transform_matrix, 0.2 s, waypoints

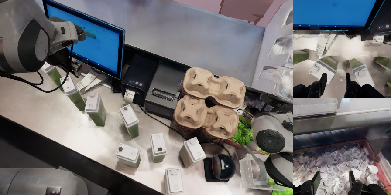R 619 -286 82, 68 -16 -72, -21 -98 2, 58. L 372 436 291, 14 -1 -99, -6 -100 0, 40. Camera 105 27 906, 41 18 -89, 41 -91 0
right matrix: 0.704 -0.213 0.677 0.619 -0.143 -0.977 -0.158 -0.286 0.695 0.015 -0.718 0.082; gripper: 0.058
left matrix: 0.989 -0.062 0.138 0.372 -0.062 -0.998 -0.008 0.436 0.138 0.000 -0.990 0.291; gripper: 0.040

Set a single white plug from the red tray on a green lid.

right matrix: 0.718 -0.240 0.653 0.618 -0.178 -0.971 -0.161 -0.289 0.672 -0.001 -0.740 0.069; gripper: 0.078
left matrix: 0.988 -0.067 0.136 0.372 -0.066 -0.998 -0.011 0.435 0.136 0.002 -0.991 0.289
